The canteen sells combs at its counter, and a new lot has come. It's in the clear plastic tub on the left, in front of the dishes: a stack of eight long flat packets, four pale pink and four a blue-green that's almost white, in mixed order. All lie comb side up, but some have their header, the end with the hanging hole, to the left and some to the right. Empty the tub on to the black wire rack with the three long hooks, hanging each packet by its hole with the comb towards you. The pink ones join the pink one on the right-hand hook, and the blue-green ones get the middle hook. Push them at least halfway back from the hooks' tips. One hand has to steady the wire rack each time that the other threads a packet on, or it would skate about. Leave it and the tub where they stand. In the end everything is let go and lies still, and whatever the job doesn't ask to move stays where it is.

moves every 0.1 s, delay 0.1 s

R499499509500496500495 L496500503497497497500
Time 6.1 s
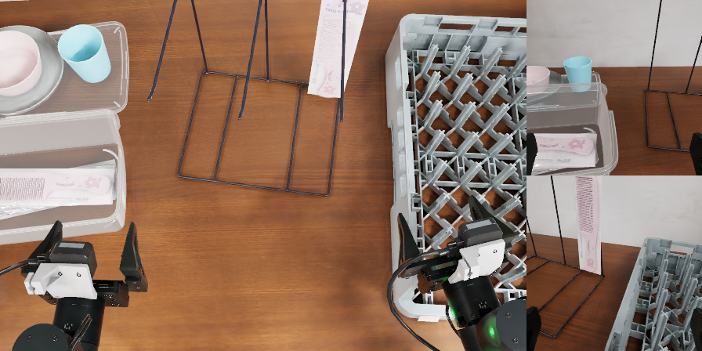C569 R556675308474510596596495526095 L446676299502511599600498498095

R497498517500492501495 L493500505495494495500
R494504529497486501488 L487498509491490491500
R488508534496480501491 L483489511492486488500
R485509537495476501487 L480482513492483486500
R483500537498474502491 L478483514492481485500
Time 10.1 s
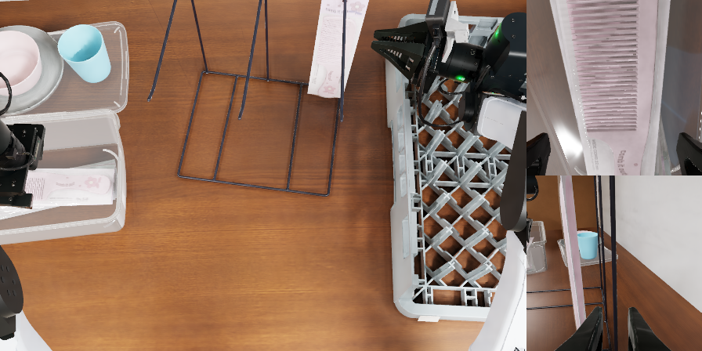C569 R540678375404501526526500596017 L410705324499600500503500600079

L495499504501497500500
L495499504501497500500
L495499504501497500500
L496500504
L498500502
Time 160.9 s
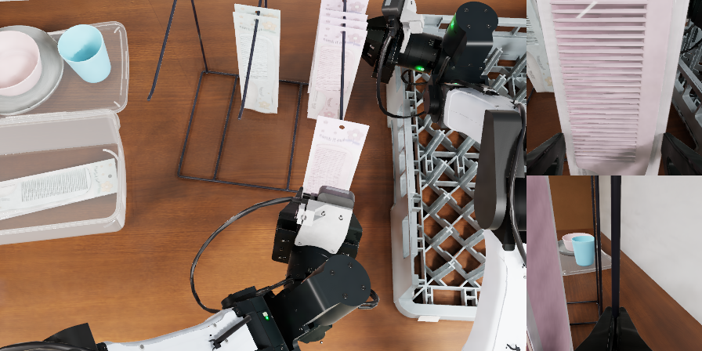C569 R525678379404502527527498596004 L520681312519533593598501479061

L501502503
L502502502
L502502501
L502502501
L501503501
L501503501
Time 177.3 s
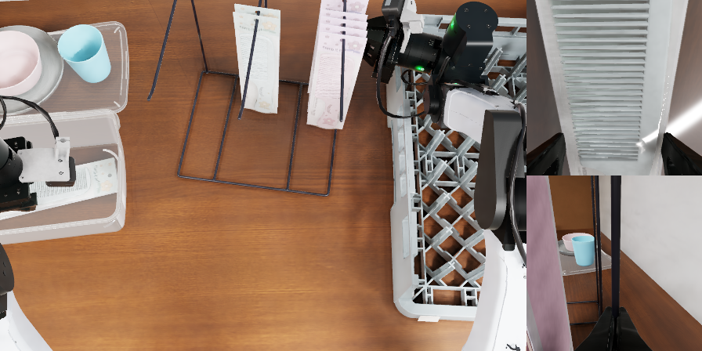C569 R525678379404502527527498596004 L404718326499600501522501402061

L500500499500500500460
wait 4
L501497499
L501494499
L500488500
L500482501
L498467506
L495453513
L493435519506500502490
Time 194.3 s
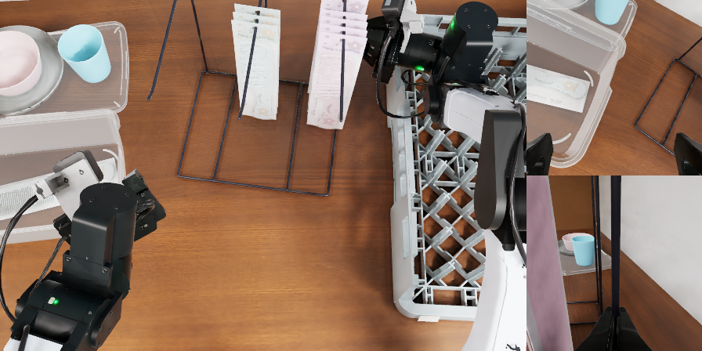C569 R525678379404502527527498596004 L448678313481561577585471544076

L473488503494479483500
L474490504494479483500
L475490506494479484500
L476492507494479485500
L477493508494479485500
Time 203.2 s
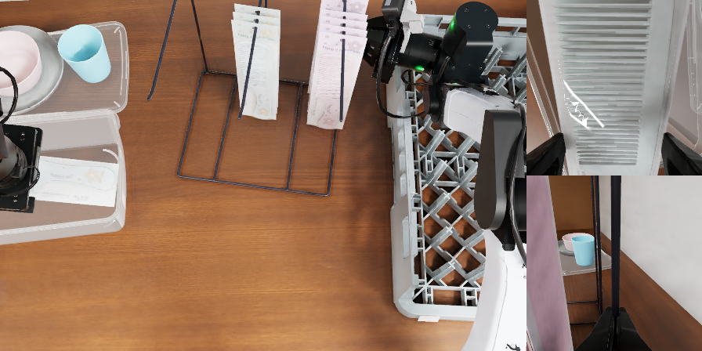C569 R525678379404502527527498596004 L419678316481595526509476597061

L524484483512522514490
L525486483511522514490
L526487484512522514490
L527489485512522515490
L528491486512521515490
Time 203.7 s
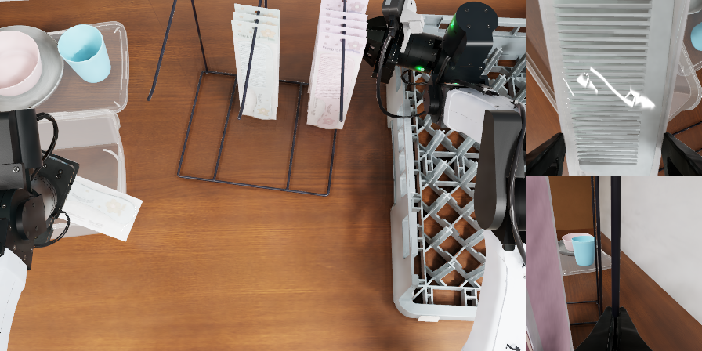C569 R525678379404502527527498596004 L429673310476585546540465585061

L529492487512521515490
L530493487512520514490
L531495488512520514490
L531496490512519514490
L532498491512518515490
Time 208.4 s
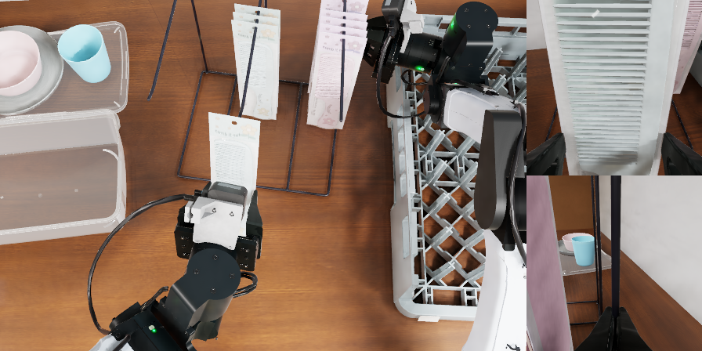C569 R525678379404502527527498596004 L490678312518530594598499482061

L502504503
L503502502
L502502501
L502502501
L502502501
L502502501
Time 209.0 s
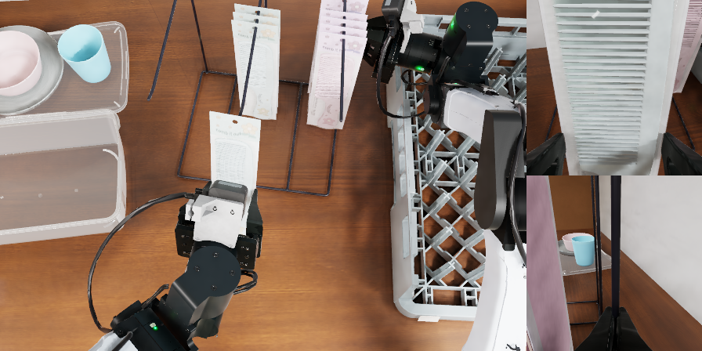C569 R525678379404502527527498596004 L490679313518530594598500482061

L502500501
L501498501
L501498501
L501498501
hold
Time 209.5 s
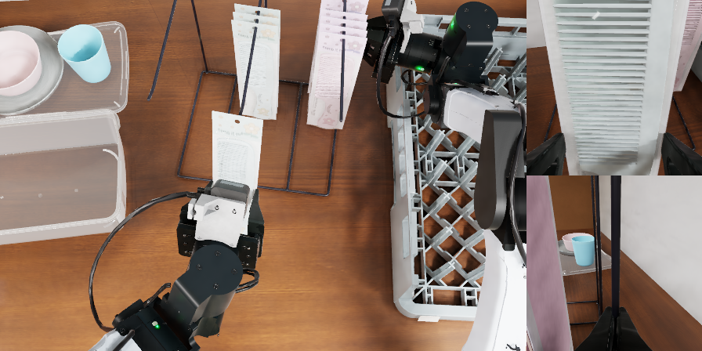C569 R525678379404502527527498596004 L490679313518531594598500481061

hold
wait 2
L500502502
L501503504
L501504505
L501504505
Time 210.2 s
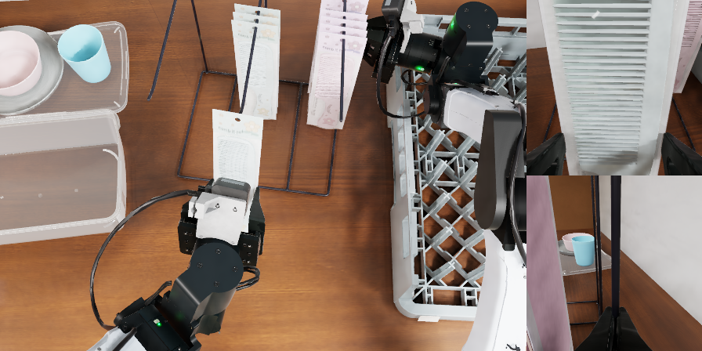C569 R525678379404502527527498596004 L490680314518530594598500482061

L501503505
L501503505
L501502503
hold
hold
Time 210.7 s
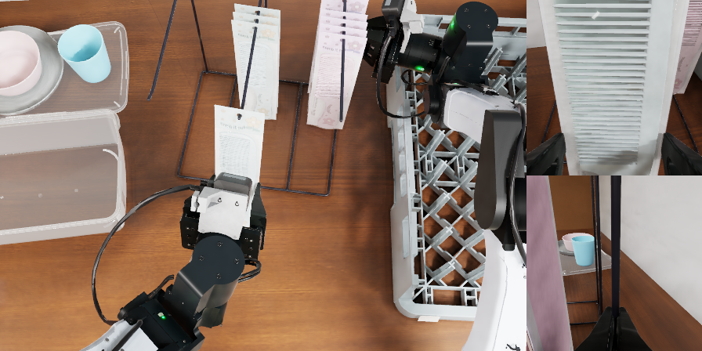C569 R525678379404502527527498596004 L491681316518531594598500482061

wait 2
L500502503
L500503506
L501505507
L502506507
L502506507
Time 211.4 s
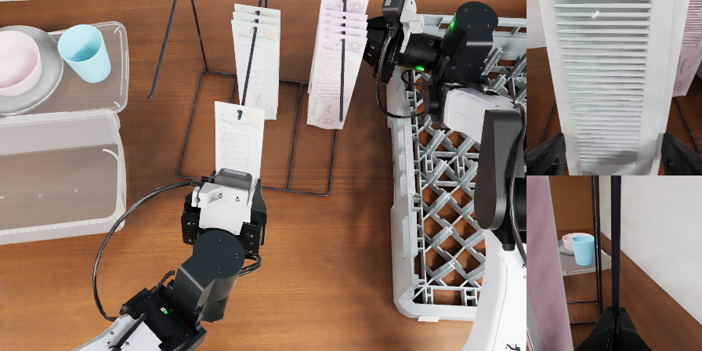C569 R525678379404502527527498596004 L491682318517530594598500482061

L502506507
L502505508500501500490
L502504509501501500490
L503503511502501500490
L503504512503500500490
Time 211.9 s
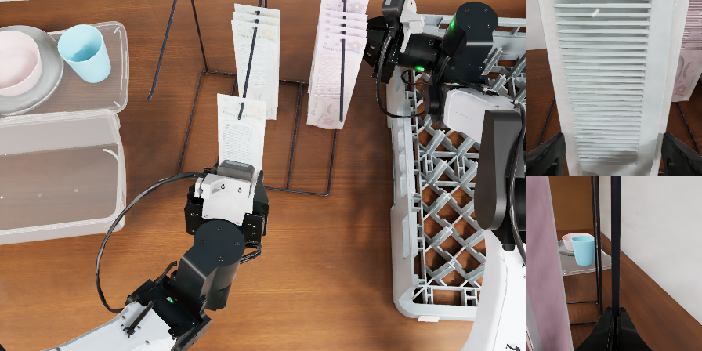C569 R525678379404502527527498596004 L492683322518529594598499482061

L503504515503500500490
L503505517503500501490
L503505520504500501490
L503505522505500501490
L503506523505500501490
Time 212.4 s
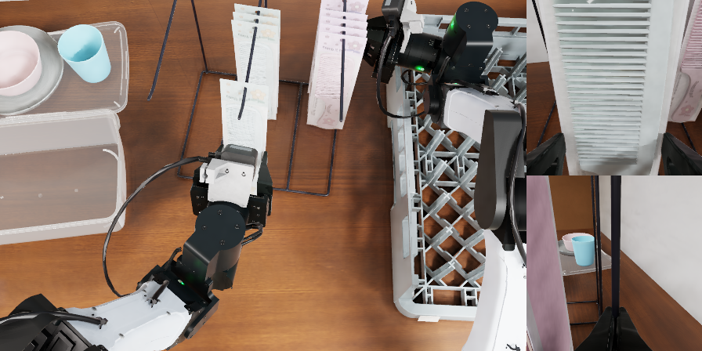C569 R525678379404502527527498596004 L493684330517521596598499482061

L504506523505501501490
L504505524505501501490
L504505524505500501490
L504505523505500501490
L504506523505500500490
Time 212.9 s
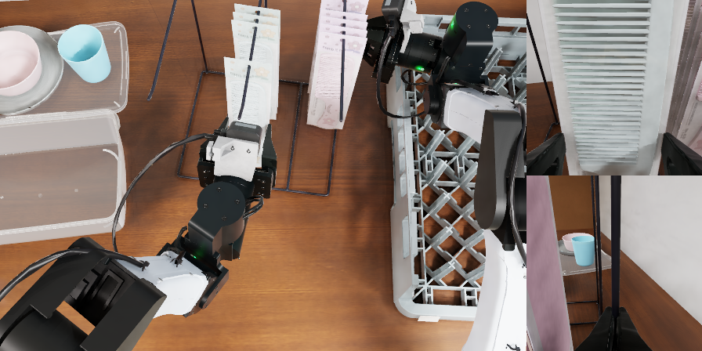C569 R525678379404502527527498596004 L494684341517511598599499483061

L504505522504501501490
L503505519503501501490
L503504514502501501490
L503504511
L502505509
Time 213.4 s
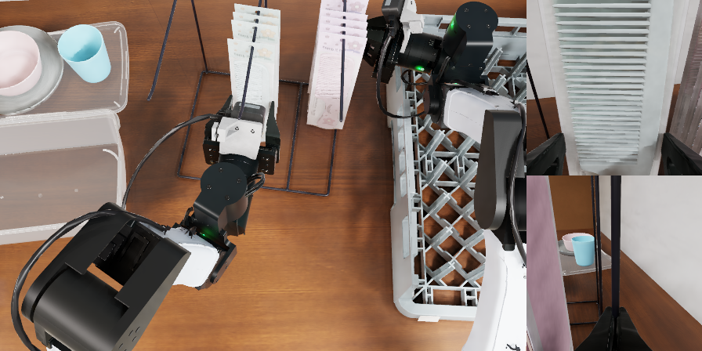C569 R525678379404502527527498596004 L495684350516505599599500484061

L502505508
L502505508
L502505505
L502505505
L502505506
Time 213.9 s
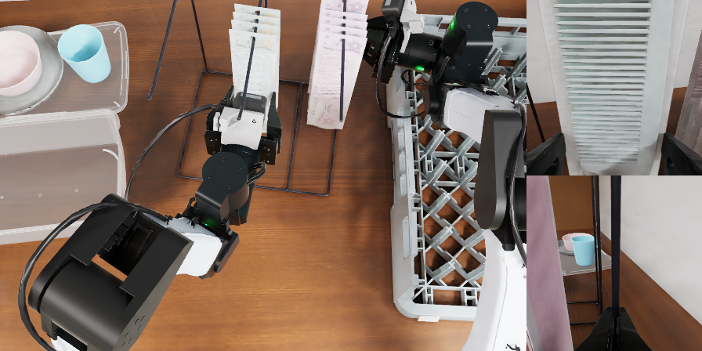C569 R525678379404502527527498596004 L496684354516504599599500484061

L502505504499501501517
L501505502499501501517
L501506500499501501515
L500507499
L500507499
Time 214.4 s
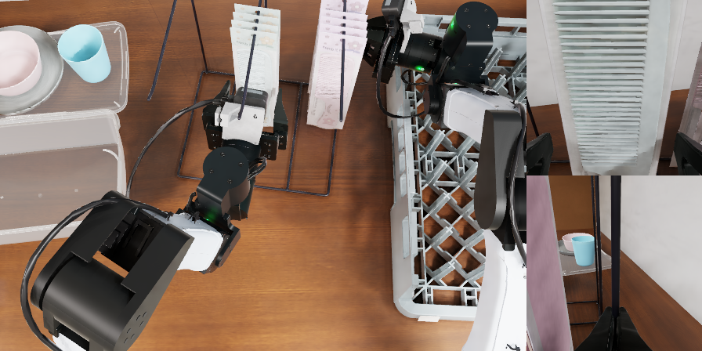C569 R525678379404502527527498596004 L496684355517503599599500483076

L500507499
L500506499
L500505499
L500504499
L499503498
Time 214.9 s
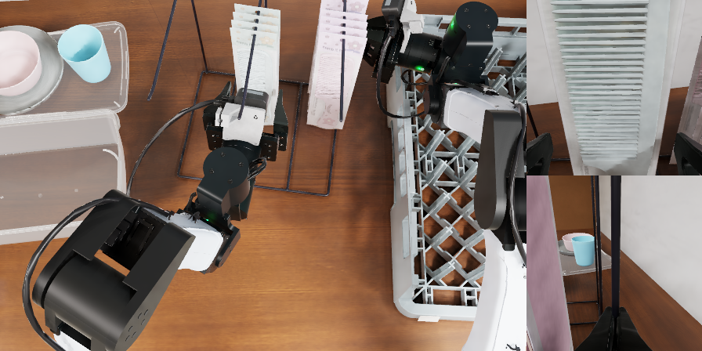C569 R525678379404502527527498596004 L496685355517504598598500483076

L500503498
L499502499
L499502499
L500502499
L499502499
L499502499
L499502499
L499502499
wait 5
R500500500500500500514 L498501489
R500500500500500500514 L496501478
R500500500500500500510 L495499466
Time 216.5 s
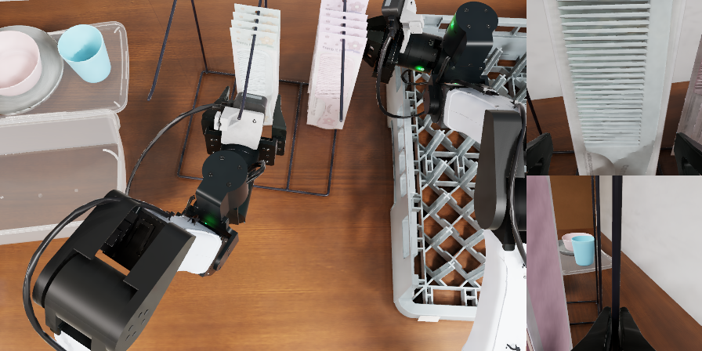C569 R525678379404502527527496596011 L495688353517507598598501483076

L494490461502499498500
L498482465504499497500
R508500497 L500481479505499497500
R516500495 L501483491504498497500
R523500491 L501485497503498497500
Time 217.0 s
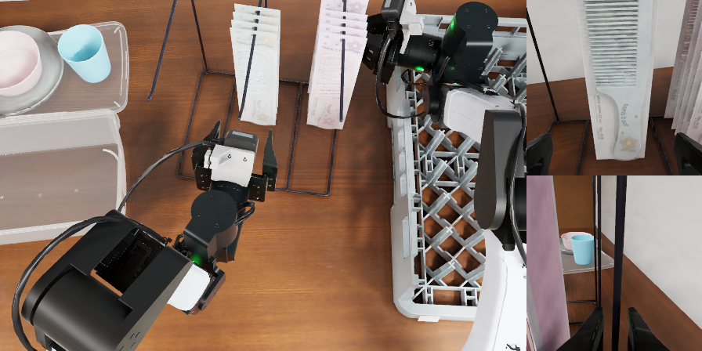C569 R525678379404502527526495596017 L492690341518508598598502482076

R529497490 L503484498504499497500
R529494490 L503485498504499497500
R518490492 L504485497503499497500
R513487491501498501533 L503487498503499498500
R512486491501498501533 L501491499
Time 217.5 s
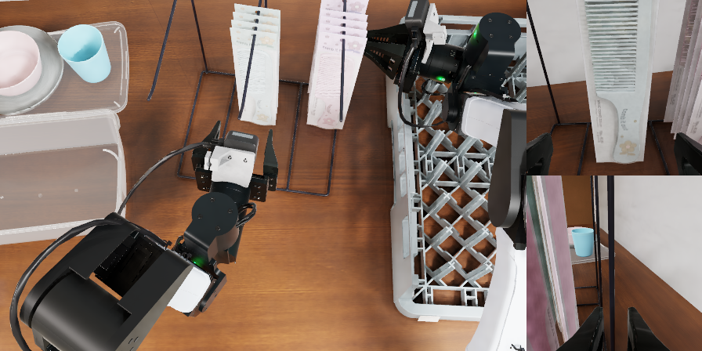C569 R534681377404502528528498596025 L493688340517506598598501483076

R514487492500498500516
R515487493
R513485493
R511482493504499500500
R511482493504499500500
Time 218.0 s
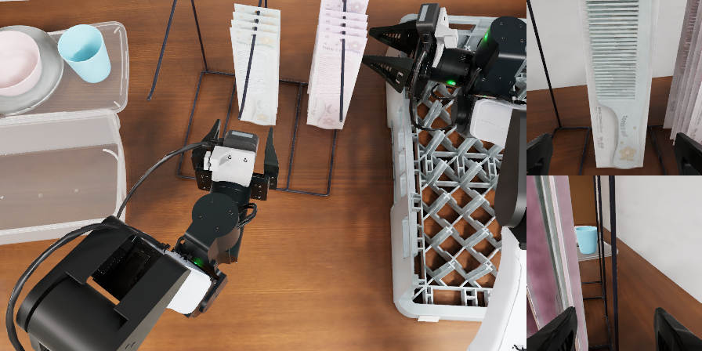C569 R538682376404503527527500596049 L493687340516505599599501484076

R511481494503499500500
R508483495
R506483496
R504482496
R504483496
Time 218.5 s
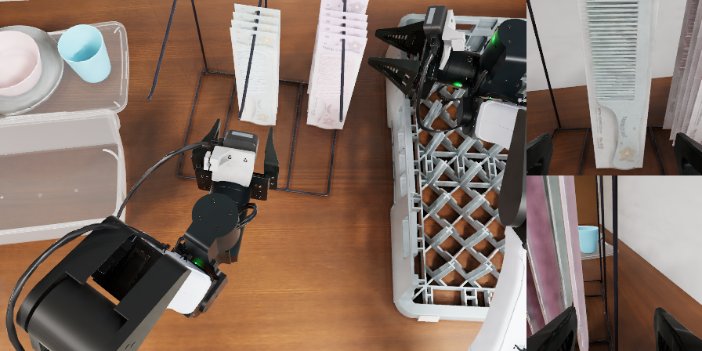C569 R540682375403502526526499597049 L493686340516505599599501484076

R504483496
R504483497
R503484498
R502490498
R500496499
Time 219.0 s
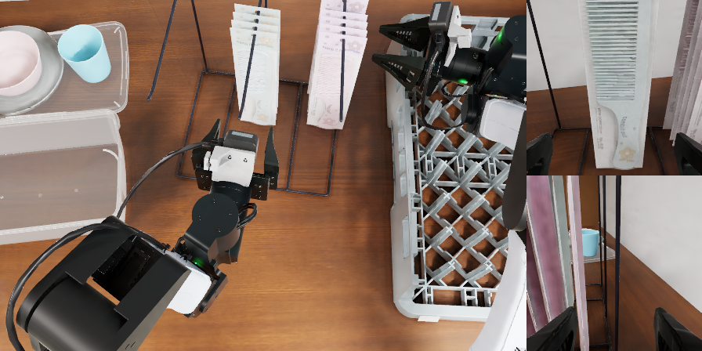C569 R541678374403502526526497597049 L493686340516505599599501484076

hold
hold
hold
hold
hold
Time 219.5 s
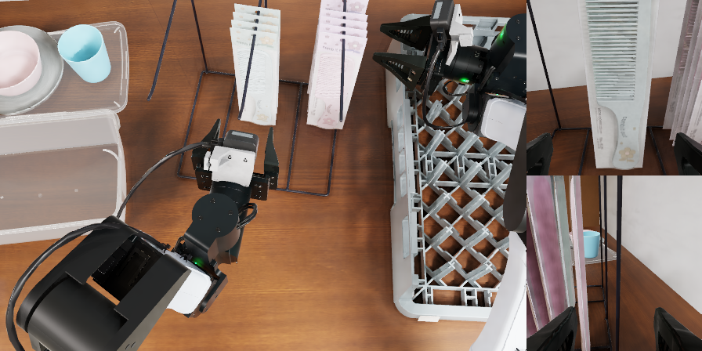C569 R541677374403502526526497597049 L493686340516505599599501484076

hold
hold
hold
hold
hold
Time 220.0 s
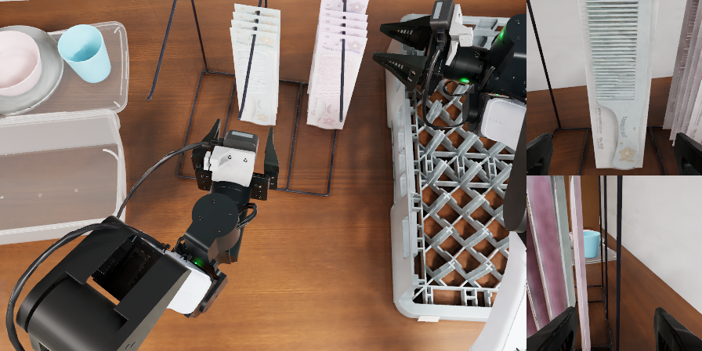C569 R541678374403502526526498597049 L493686340516505599599501484076

hold
hold
hold
hold
hold
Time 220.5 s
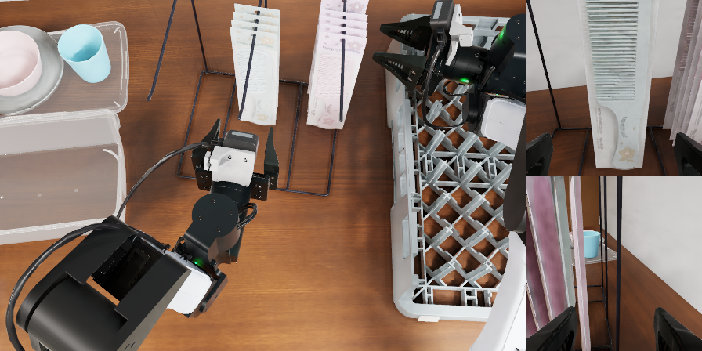C569 R541678374403502526526498597049 L493686340516505599599501484076

done
